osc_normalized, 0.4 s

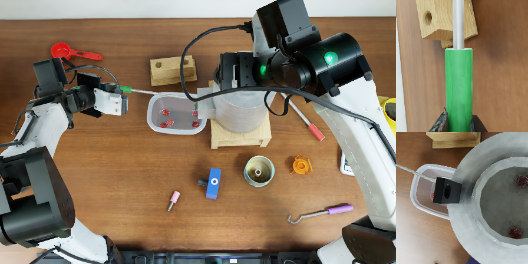R 360 -44 324, 39 37 -85, 19 -93 -32, 95. L 440 272 119, 60 -43 -68, -72 8 -69, 15. Camera 30 33 898, 35 1 -94, 1 -100 -1

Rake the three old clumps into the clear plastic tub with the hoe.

[0.000, 0.000, 0.000, 0.000, 0.000, 0.000, -0.99, -0.026, -0.060, -0.008, -0.014, 0.005, 0.026, 1.00]
